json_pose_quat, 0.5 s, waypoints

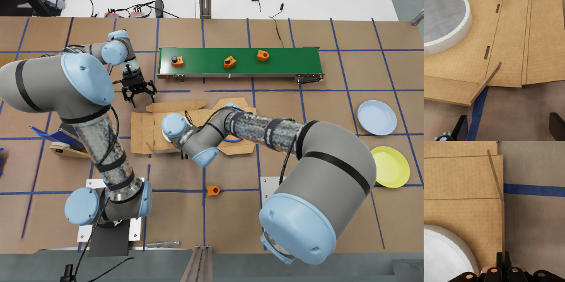R 245 72 39, 2 0 -100, -100 -9 -2, 4. L 473 275 14, -60 -18 -78, -26 96 -1, 88. Camera -30 -29 987, 31 -1 -95, -1 -100 1
{"right": {"position": [0.245, 0.072, 0.039], "rotation": [0.006, -0.738, 0.674, -0.010], "gripper": 0.004}, "left": {"position": [0.473, 0.275, 0.014], "rotation": [0.329, 0.124, -0.935, 0.050], "gripper": 0.088}}

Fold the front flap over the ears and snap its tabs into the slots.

{"right": {"position": [0.246, 0.073, 0.039], "rotation": [0.006, -0.739, 0.674, -0.007], "gripper": 0.000}, "left": {"position": [0.438, 0.268, 0.016], "rotation": [0.418, 0.149, -0.886, 0.133]}}
